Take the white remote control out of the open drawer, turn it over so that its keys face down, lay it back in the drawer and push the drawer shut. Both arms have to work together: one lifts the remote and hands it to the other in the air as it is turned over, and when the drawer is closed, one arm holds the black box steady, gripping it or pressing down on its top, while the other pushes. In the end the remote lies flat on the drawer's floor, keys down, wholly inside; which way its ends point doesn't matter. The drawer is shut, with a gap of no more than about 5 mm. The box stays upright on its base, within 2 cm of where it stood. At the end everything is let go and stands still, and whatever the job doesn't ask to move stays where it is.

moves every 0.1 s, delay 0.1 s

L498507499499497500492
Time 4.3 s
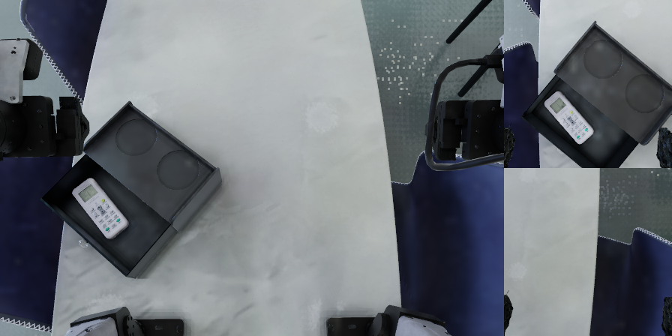C570 R572606305500588547600500501094 L434607306500589545600499501094

L495514499497494499492
L490530497494485498488
L485539497493478497491
L481547496492472497488
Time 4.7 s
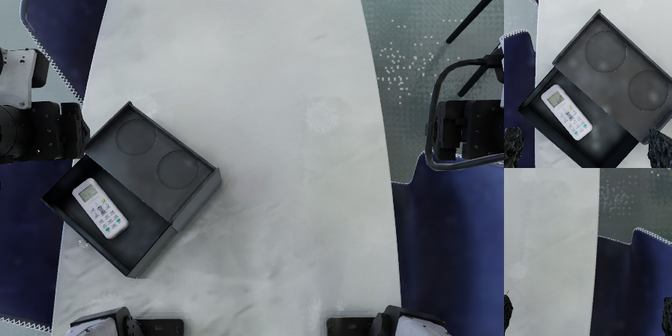C570 R572606305500588547600500501094 L433615305499592539600498507080

L478546497493469498492
L476545498493466498488
L476546498493465498491
L476548499492466498500
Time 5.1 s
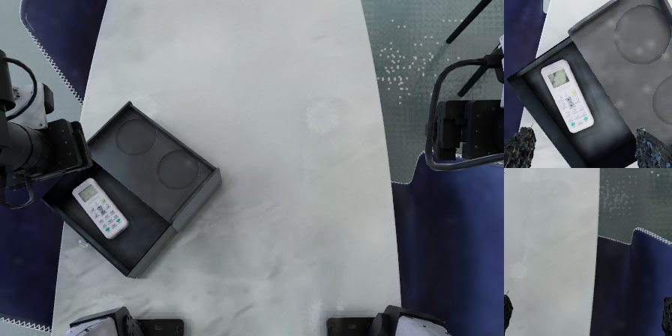C570 R572606305500588547600500501094 L428631303493596526594497535065

L477551498491467498500
L480545499493473499500
L484539500495479500500
L489533501498486501500
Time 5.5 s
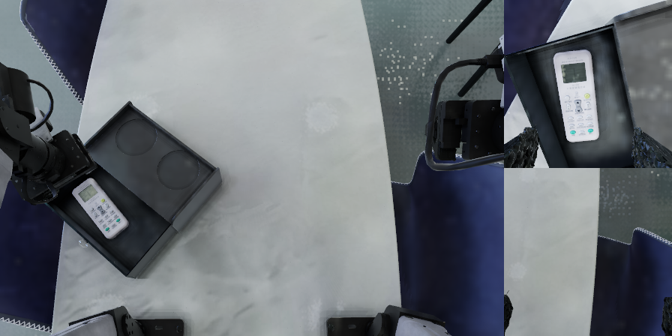C570 R572606305500588547600500501094 L423648302491599513580500560063

L493530501500492501500
L495520500501495501500
L495510500501496501500
L495503501500497501500
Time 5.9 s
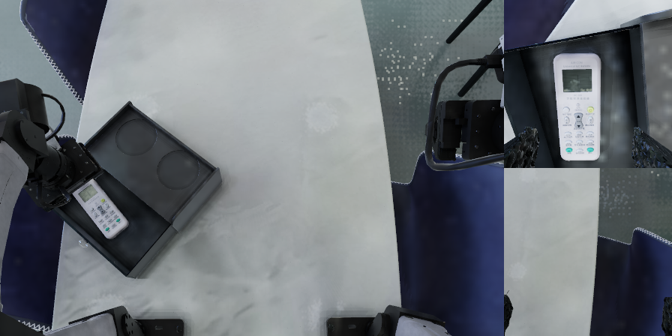C570 R572606305500588547600500501094 L422656302490599512575500566062

L496502499
L496502496498498501500
L496502496
L497501496
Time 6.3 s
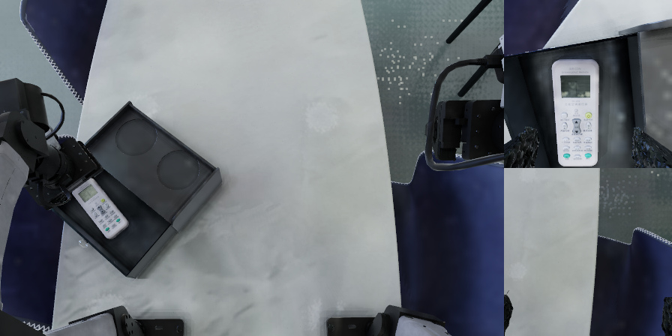C570 R572606305500588547600500501094 L421656302489599513575500566062

L498501497
L500501497
L500501497
L500501498
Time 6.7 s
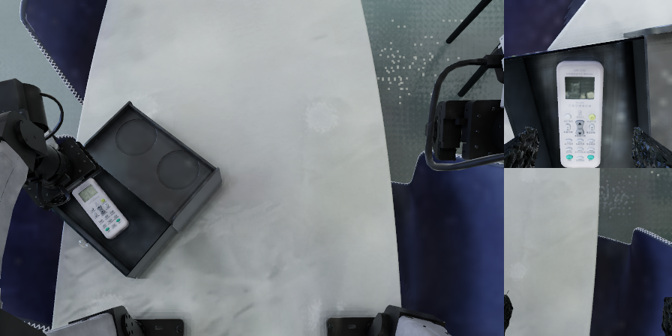C570 R572606305500588547600500501094 L421656302488599512574501567062

hold
L500510497
L500520497
L500530497
L499532502
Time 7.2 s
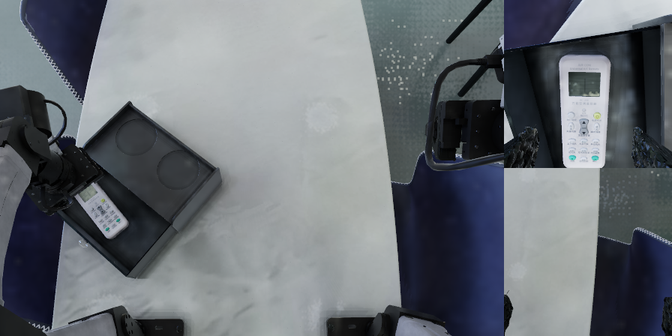C570 R572606305500588547600500501094 L421661300489599509574502568062

L498530507503500501500
L497526509505500501500
L497517510505500501500
L497513510505500501509
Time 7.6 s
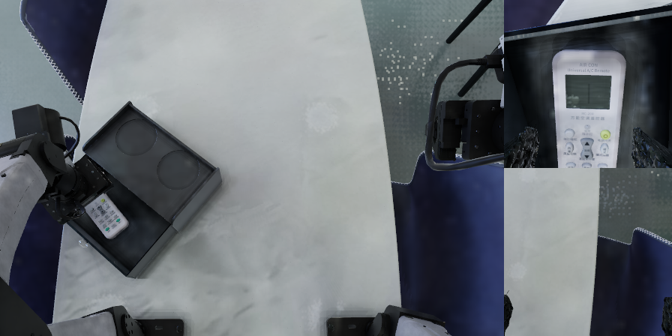C570 R572606305500588547600500501094 L421671298490599507573503568062

L497511510504500501509
L498512507503501501505
L499512505
L499510504
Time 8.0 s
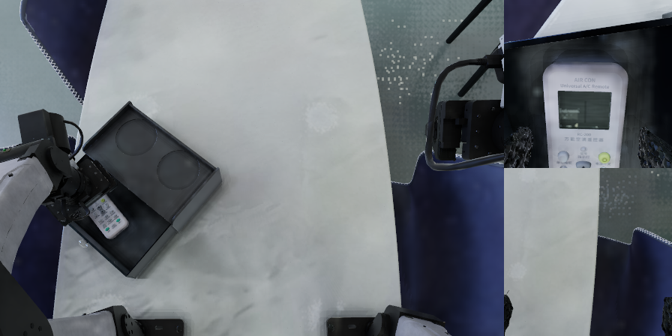C570 R572606305500588547600500501094 L421675300489599509573502568070

L499509504
L499506504
L499506503
L499506503
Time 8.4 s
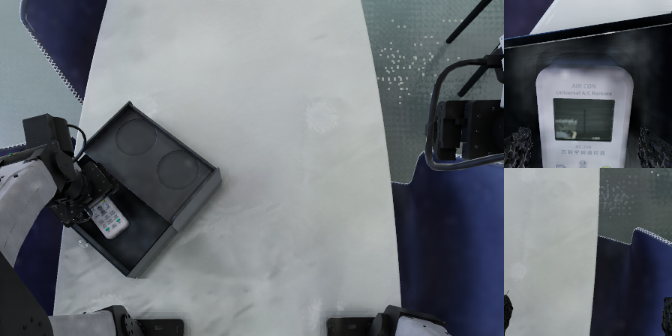C570 R572606305500588547600500501094 L421677300489599510573502568070

L500505502502501500491
L500504502501501500491
L500502502501501500495
L500502502
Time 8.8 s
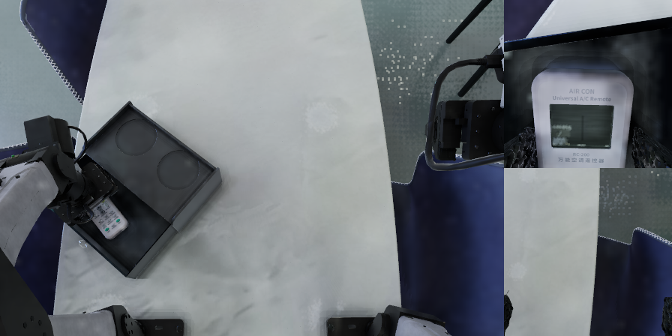C570 R572606305500588547600500501094 L421678300489599510573501568063

L500502502
L500502502
L500502501
hold
hold
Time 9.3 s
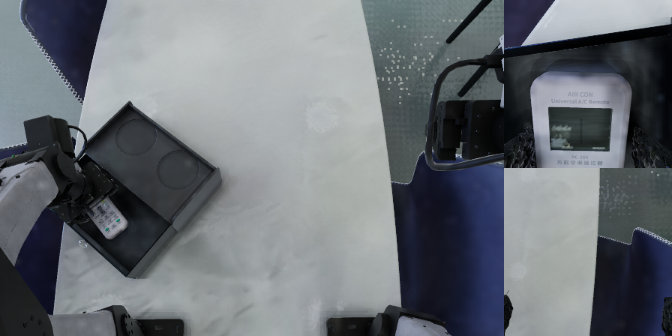C570 R572606305500588547600500501094 L421678300488599511573501568062

L501502499
L501501499
L501501499
L501501499
L501501499
L501501499
L501501498
L501501499
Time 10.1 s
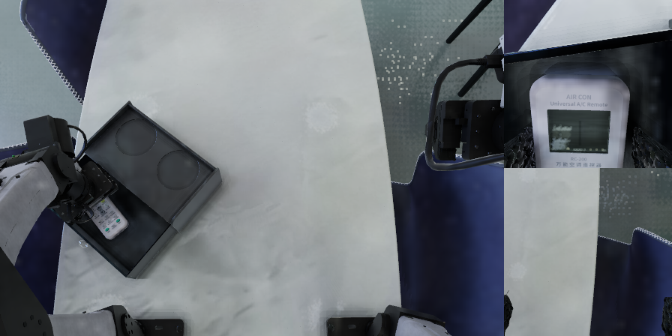C570 R572606305500588547600500501094 L420678301488599512573501568062

L501501498
L501501498
L501501499
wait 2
L501500499500500500460
L501500499500500500460
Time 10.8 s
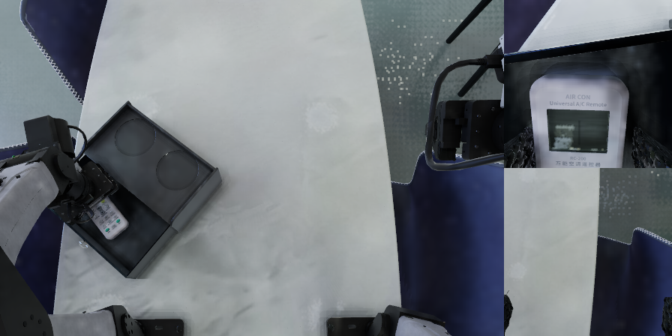C570 R572606305500588547600500501094 L420679301488599512573500568056

L500500499500500500460
L500500499500500500460
L500500499500500500460
R496501501500500502500 L501489498
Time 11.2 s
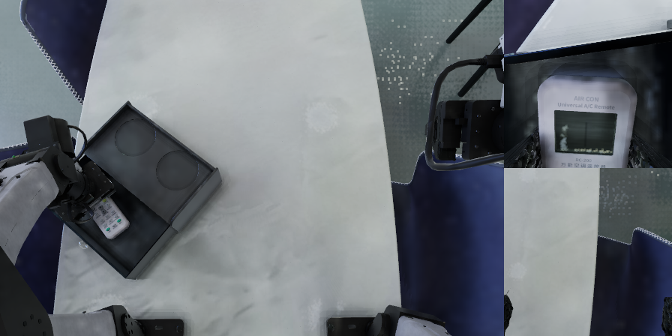C570 R572606305500588547600500501094 L420679301488599512573500568050

R492502502499500505500 L501477497
R480506504498499512500 L502459496
R467509506496498519500 L502441495
R454511507495497527500 L502430499
R447513506493496533500 L503429502504500500490
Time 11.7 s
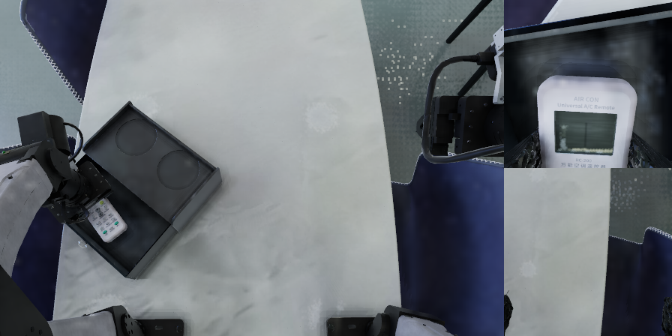C570 R567607307492589545600508502094 L421672299489599509574502568050

R443514506492496537500 L513443502507500494490
R441513506492496539500 L522456502509500488490
R439511507493496540500 L536461506514501480490
R439507509494496541500 L545457514519501474490
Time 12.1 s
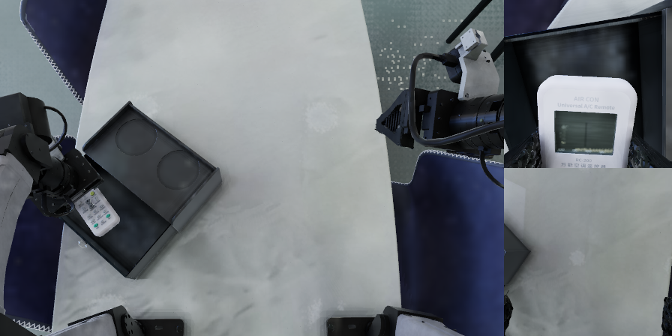C570 R553613308463585537592539502094 L424660299494599512574496567050

R439504511494497541500 L550452520524501471490
R440502512495497542500 L553450522526501468490
R441501512495496542500 L554450522526501467490
R442499512495496542500 L556452522526501465490
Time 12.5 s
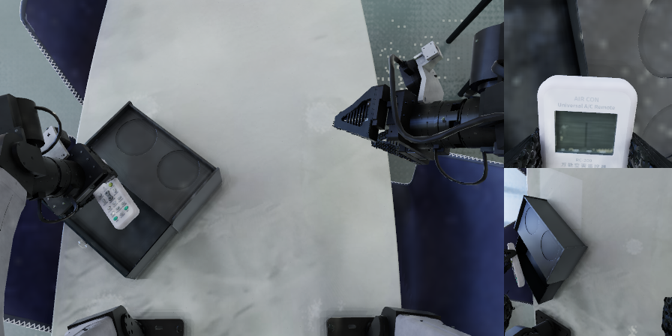C570 R537619311434570529573569498094 L436652302520594528570467563050

R442496513496496542500 L556453522526501465490
R443495513496496542500 L556450525528501465490
R445492513497496542500 L556445527530502465490
R447487514498496542500 L557442528531503465490
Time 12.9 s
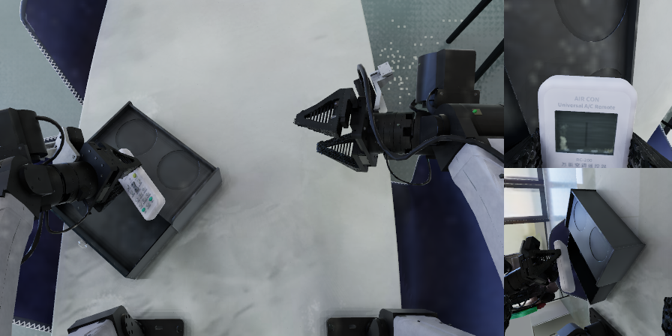C570 R521627313413545523543589490094 L451647305545578543554438556050

R451480514501495539500 L556438528532503464490
R452476513503495537500 L555435528532503464490
R453479506503494532500 L552431527533503465490
R454482497502494527500 L549426526534504466490
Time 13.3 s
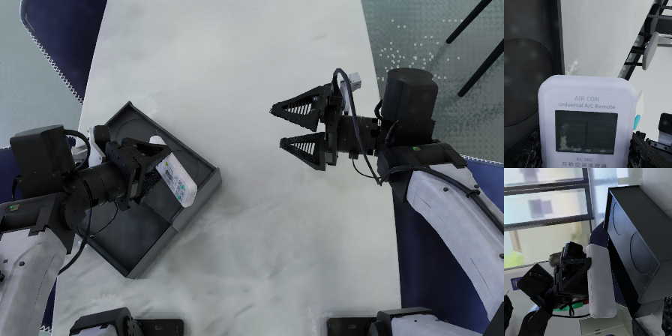C570 R510628318405521523518597485094 L466643310564552556530415544050

R455479487503494522500 L538427522531503472490
R458475481505495516500 L529428518529503478490
R473473487506498511500 L518437513524503485490
R490475497507501507500 L510447508519503490490
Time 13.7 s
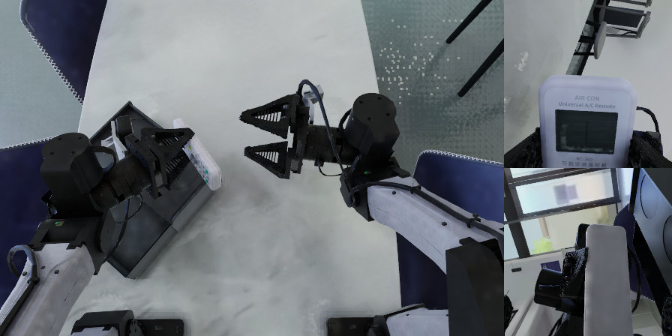C570 R496629314401505515503598482094 L477636315573526563509405529050

R499483502505503504500 L506456505516503494490
R501489502504502503500 L506463502514503496490
R501492501503502502500 L506467501512504497490
R501493501503502502500 L506469500512504497490
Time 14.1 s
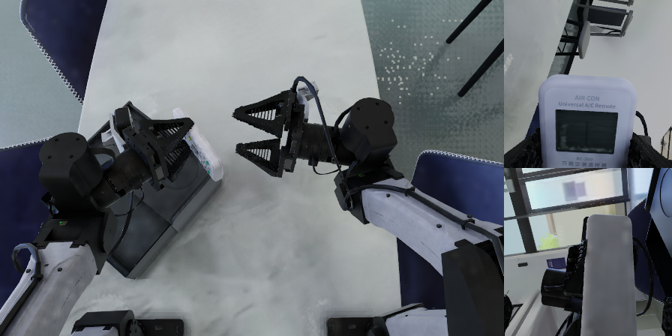C570 R495625314401501516499599485094 L477631317573519565504403523050

R500496500 L506472500511503498490
R501497500 L505476500509502499490
L503481500507501499490
L500484501506501500490
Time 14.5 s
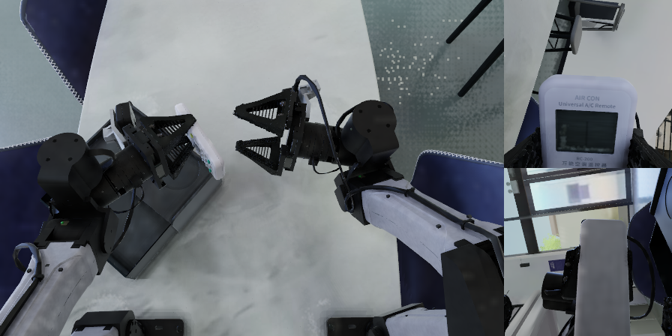C570 R495624314402500517497599486094 L479627317576514564503402518050

L499487502505500500490
L499492502
L499497501
hold
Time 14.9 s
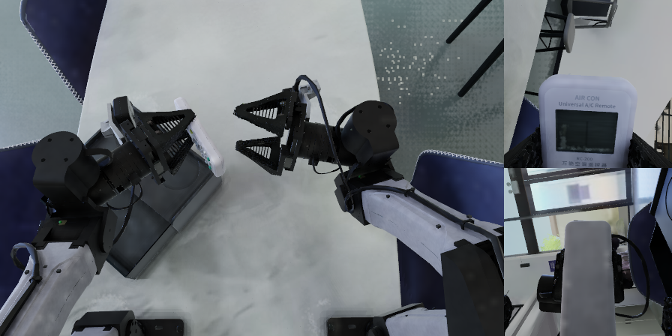C570 R495624314402499518497599487094 L479624317576511564503401513050

hold
L499501501
L499501501
L499502501
L499501501
L499501501
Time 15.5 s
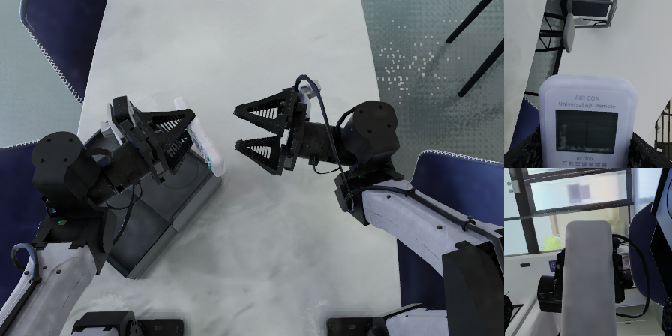C570 R495623314402499518497599487094 L479623317576510564503401513050

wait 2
L499502501
R491500494501498500500 L499502500
R484500489501497500500 L499502500
R479499487502496500500
R480499487502496500500
R484498491
R488498494
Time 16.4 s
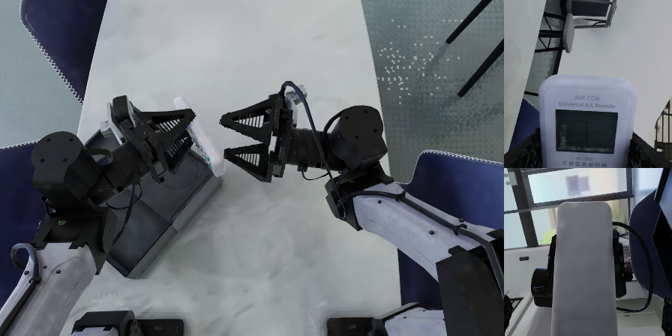C570 R490623310401499513497599487094 L479623317576510564503401513050

R489498495
R490500496
R491501496
R491502495
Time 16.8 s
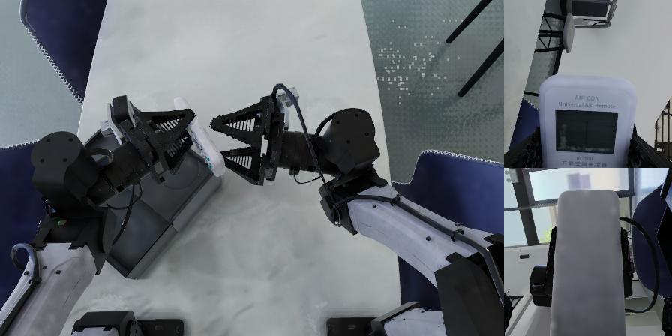C570 R486622308401498513497599488094 L479623317576510564503401513050

R491502496
R494502497501501499480
R496503499500501499480
R498503500500501499490
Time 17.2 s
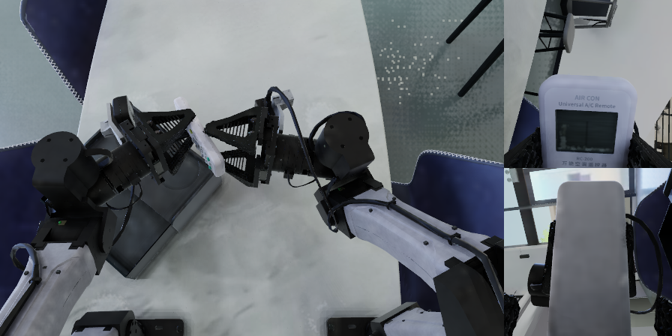C570 R485622307401498513497599488080 L479623317576511564503401513050

R498503499
R497503499
R497503499
R498503499
